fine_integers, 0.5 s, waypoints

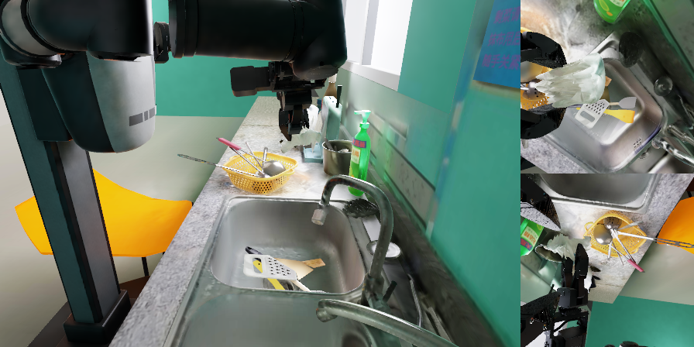R 466 -13 477, -10 87 -48, -14 47 87, 92. L 492 114 368, 11 -34 -93, -69 -70 17, 48. Camera 469 -787 625, -9 92 -38, 100 9 0
46636,-1305,47674,2645,-26751,-15921,9222,49172,11421,36828,26403,-10455,3379,4762

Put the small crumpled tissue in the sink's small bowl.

46648,-1308,47675,2634,-26754,-15914,9236,46160,9187,39944,23474,-15086,3779,4452
